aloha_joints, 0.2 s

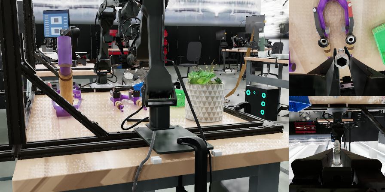R joints -9 105 53 40 -13 -1, 40 54 176, -8 97 -23, -100 -8 2, 12. L joints 8 107 105 -76 2 -164, 40 65 211, -1 -20 -98, 99 -15 2, 20. Camera -283 -1223 269, 30 94 -17, 95 -30 0
[0.133, 1.859, 1.827, -1.334, 0.028, -2.863, 0.25, -0.154, 1.825, 0.930, 0.694, -0.229, -0.015, 0.15]

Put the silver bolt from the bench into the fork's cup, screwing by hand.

[0.133, 1.859, 1.828, -1.335, 0.028, -2.863, 0.00, -0.154, 1.825, 0.930, 0.695, -0.229, -0.015, 0.62]
